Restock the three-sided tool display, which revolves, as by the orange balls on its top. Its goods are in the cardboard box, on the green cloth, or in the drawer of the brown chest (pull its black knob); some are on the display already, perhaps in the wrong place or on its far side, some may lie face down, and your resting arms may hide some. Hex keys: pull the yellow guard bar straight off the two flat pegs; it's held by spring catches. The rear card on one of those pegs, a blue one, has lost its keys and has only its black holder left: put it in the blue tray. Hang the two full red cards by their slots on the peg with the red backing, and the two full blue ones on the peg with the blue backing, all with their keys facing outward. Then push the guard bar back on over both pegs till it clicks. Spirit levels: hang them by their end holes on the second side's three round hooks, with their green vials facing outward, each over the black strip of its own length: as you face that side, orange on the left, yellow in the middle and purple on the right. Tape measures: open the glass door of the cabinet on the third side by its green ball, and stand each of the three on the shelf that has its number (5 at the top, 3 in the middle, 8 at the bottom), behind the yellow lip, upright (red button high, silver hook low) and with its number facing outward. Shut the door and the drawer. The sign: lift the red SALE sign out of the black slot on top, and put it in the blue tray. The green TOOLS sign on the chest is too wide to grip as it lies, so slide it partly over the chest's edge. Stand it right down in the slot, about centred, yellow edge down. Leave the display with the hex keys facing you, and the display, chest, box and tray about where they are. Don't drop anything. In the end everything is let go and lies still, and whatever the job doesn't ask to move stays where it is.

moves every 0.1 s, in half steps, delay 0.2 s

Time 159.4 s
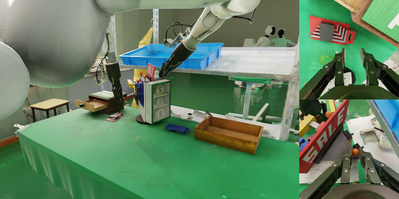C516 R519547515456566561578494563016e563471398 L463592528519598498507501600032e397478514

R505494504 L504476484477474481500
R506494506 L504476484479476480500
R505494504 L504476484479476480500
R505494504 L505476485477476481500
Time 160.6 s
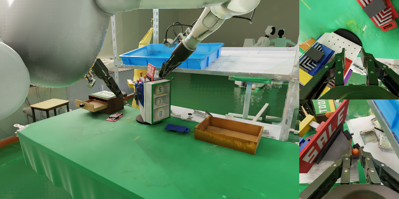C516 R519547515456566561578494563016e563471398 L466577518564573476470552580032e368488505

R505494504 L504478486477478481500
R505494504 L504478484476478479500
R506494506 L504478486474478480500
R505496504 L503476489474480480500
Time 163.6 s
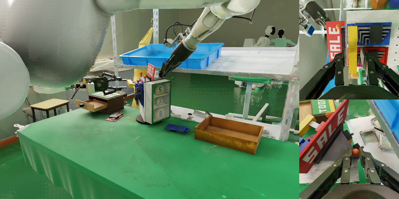C516 R519547515456566561578494563016e563471398 L475556503600499499501600500032e354518478

R505496504 L513498502
R505496504 L514500501
R505496504 L516500500
R505496504 L513500499
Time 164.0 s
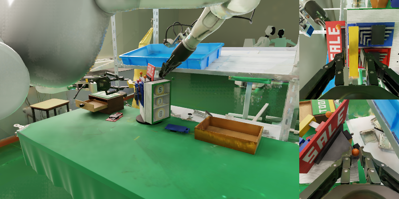C516 R519547515456566561578494563016e563471398 L478555504600499499501600501032e354519478

R505496504 L506500499500498500476
R505496504 L502500499500498500476
R505496504 L498502501500500500484
R505496504 L499498503500500500490
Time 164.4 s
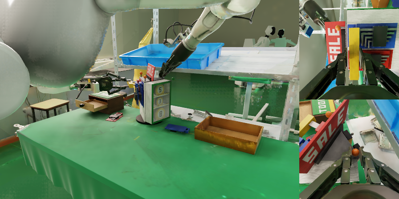C516 R519547515456566561578494563016e563471398 L480556503600499500501600500019e355519478

R505496504 L501498502500500500490
R505496504 L498500501500500500490
R505496504 L498500501
R505496504
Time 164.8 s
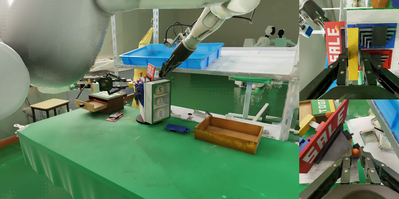C516 R519547515456566561578494563016e563471398 L480555503600499499501600501019e355519478

R505496504
R505496504
R505496504
R505496504
R505496504
R505496504
R505496504 L496500500
R505496504 L490500499
R505496504 L485500497
R505496504 L480500498
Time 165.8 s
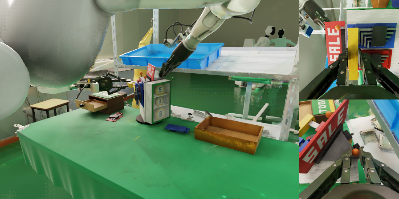C516 R519547515456566561578494563016e563471398 L479555503600499499501600501019e354519478

R505496504 L479500496
R505496504 L482500497
R505496504 L484500496
R505496504 L485500497
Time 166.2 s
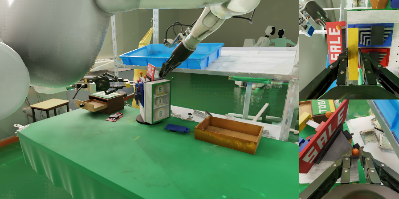C516 R519547515456566561578494563016e563471398 L475555503600499499501600500019e353518477

R505496504 L485502497
R505496504 L485502497
R505496504 L491500496
R505496504 L496500498
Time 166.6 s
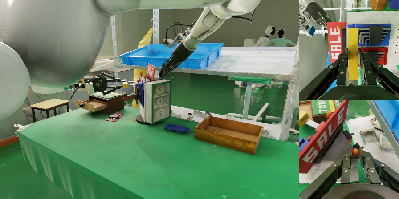C516 R519547515456566561578494563016e563471398 L473555502600499499501600500019e352518476

R505496504
R505496504
R505496504
R505496504
R505496504
R505496504
R505496504
R505496504 L498508497501506509490
R505496504 L496516493500514516490
R505496504 L493522492502520524490
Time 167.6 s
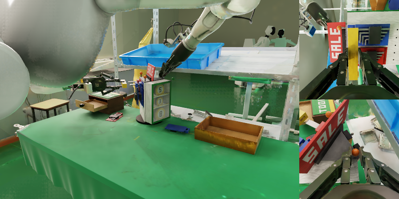C516 R519547515456566561578494563016e563471398 L472556501600502498498600500019e352515478

R505496504 L492528491503524529490
R505496504 L490530492504524530490
R505496504 L491530489504524530490
R505496504 L491530489504524530490
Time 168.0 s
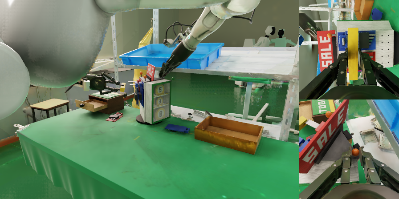C516 R519547515456566561578494563016e563471398 L470561499596521482479598501019e352507486

R505496504 L492530491505522532490
R505496504 L491528489505522532490
R505496504 L489530490505522532490
R505496504 L493528488505522532490
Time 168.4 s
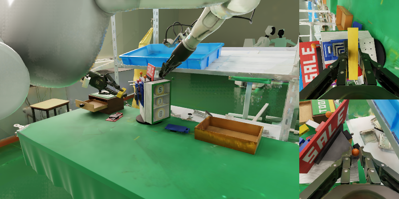C516 R519547515456566561578494563016e563471398 L468568497585542467457590507019e357498495

R505496504 L494528485508522533490
R505496504 L493528488508520533490
R505496504 L493530488508520533490
R505496504 L493530488509520532490
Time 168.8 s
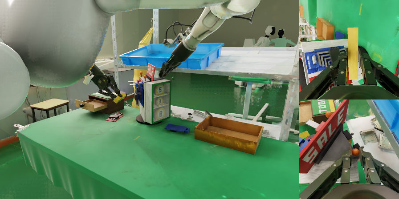C516 R519547515456566561578494563016e563471398 L466574494566562458438577516019e366492503

R505496504 L492530486510518533490
R505496504 L490530487511516535490
R505496504 L491530489512518532490
R505496504 L491530489515516533490
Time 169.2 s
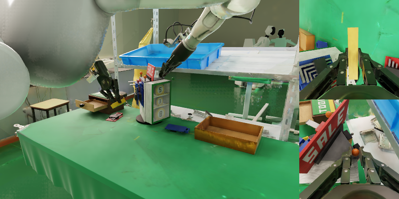C516 R519547515456566561578494563016e563471398 L464581491543579456423558527019e380485510

R505496504 L490532487516514535490
R505496504 L494532490516516532490
R505496504 L489532490518514531490
R505496504 L488532488521514532490
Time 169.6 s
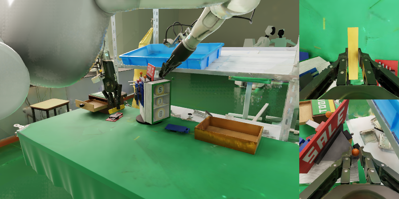C516 R519547515456566561578494563016e563471398 L462588489518590461415534539019e398479513

R505496504 L491532489523514531490
R505496504 L492536491522512526490
R505496504 L491538493519510521490
R505496504 L496524498513508514490
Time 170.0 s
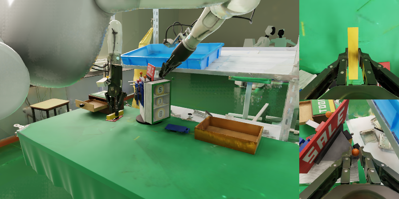C516 R519547515456566561578494563016e563471398 L459595486495597475413508548019e416477512

R505496504 L501520497505504504490
R505496504 L499524503
R505496504 L499524503
R505496504 L502518503
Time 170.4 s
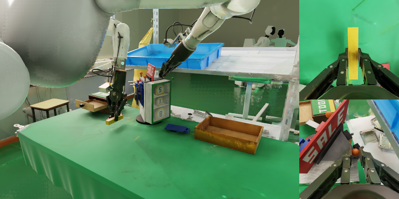C516 R519547515456566561578494563016e563471398 L459600486489597480414500551019e425478509

R505496504 L501516502
R505496504 L501516502
R505496504 L501516502
R505496504 L501516502
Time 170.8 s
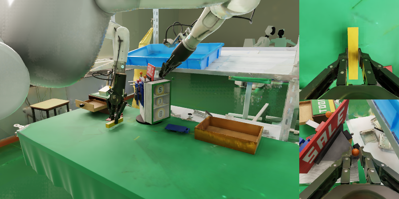C516 R519547515456566561578494563016e563471398 L459603486489597480414500551019e425480509

R505496504 L501510502
R505496504 L501504502
R505496504 Le497510499
R505496504
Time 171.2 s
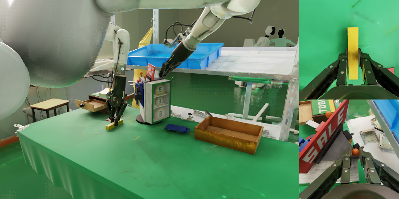C516 R519547515456566561578494563016e563471398 L459605486489597480414500551019e425482509

R505496504
R505496504
R505496504
R505496504
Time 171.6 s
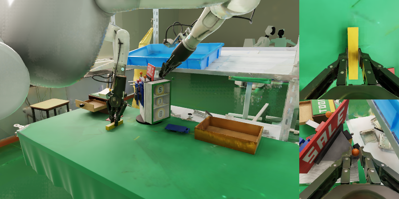C516 R519547515456566561578494563016e563471398 L459605486488597480414500551019e425483509

R505496504
R505496504
R505496504
R505496504 L498500501500500500514
R505496504 L500500500500500500514
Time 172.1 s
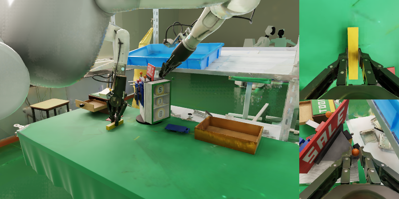C516 R519547515456566561578494563016e563471398 L459605486489597480414500551019e425483509

R505496504 L500500500500500500510
R505496504
R505496504
R505496504
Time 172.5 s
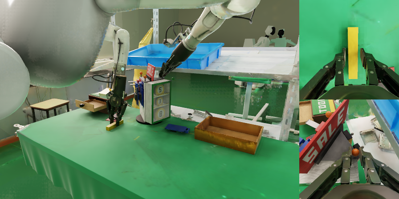C516 R519547515456566561578494563016e563471398 L459605486489597480414500551032e425482509

R505496504
R505496504
R505496504
R505496504
R505496504
R505496504
R505496504
R505496504
R505496504
R505496504 L500482500
R505496504 L500464500
R505496504 L501446502500500500523
R505496504 L501438502499498498523
R505496504 L506456503493486492515
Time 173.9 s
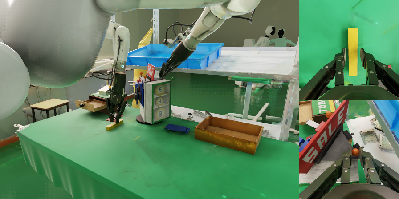C516 R519547515456566561578494563016e563471398 L459599486488597480414500551040e423479510

R505496504 L507478505488472488500
R505496504 L506488506485468486500
R505496504 L508488502484468484500
R505496504 L509488504485468486500
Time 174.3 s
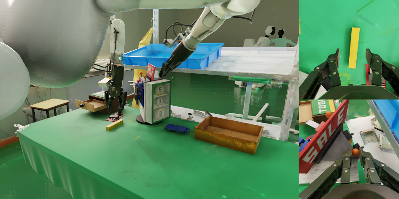C516 R519547515456566561578494563016e563471398 L460592486499596472408510538054e414477512

R505496504 L511486503483468487500
R505496504 L511488503482468485500
R505496504 L510488506484468484500
R505496504 L507488505485468486500
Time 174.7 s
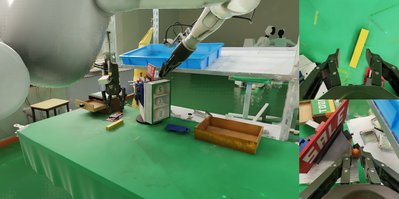C516 R519547515456566561578494563016e563471398 L462590487517591462404523514054e399480513

R505496504 L509486504485468486500
R505496504 L509488504484470484500
R505496504 L510488506482470485500
R505496504 L509488507483468487500
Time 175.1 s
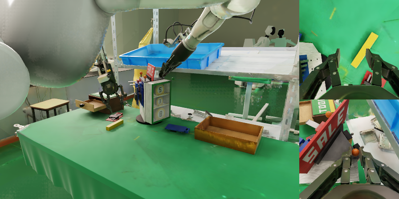C516 R519547515456566561578494563016e563471398 L464587487535584458406534490054e384484511

R505496504 L510486506483468487500
R505496504 L507486505482470485500
R505496504 L510488508484470484500
R505496504 L508488509482468485500
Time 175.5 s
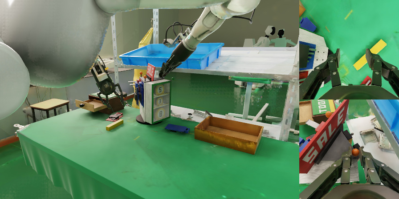C516 R519547515456566561578494563016e563471398 L466584488552574457415540465054e371489507

R505496504 L509488507482468485500
R505496504 L507488508482468485500
R505496504 L507488508480470486500
R505496504 L507488508480470486500
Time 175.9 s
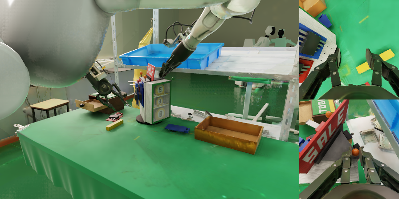C516 R519547515456566561578494563016e563471398 L468582489569562462430543442054e361493500

R505496504 L508488509482470485500
R505496504 L507488508480470486500
R505496504 L507488508480470486500
R505496504 L507488508479470484500
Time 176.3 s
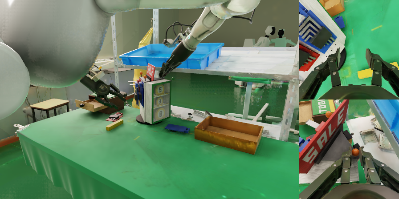C516 R519547515456566561578494563016e563471398 L470579490582548470449540424054e353498493

R505496504 L506490506479472484500
R505496504 L505492509479472484500
R505496504 L507490508479472484500
R505496504 L507488505479472484500
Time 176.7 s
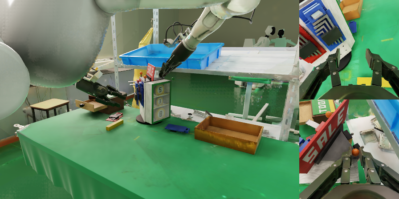C516 R519547515456566561578494563016e563471398 L471577491591536481468535412054e349502486

R505496504 L509488504479472484500
R505496504 L507490505477472484500
R505496504 L507490505477472484500
R505496504 L507488505478472483500
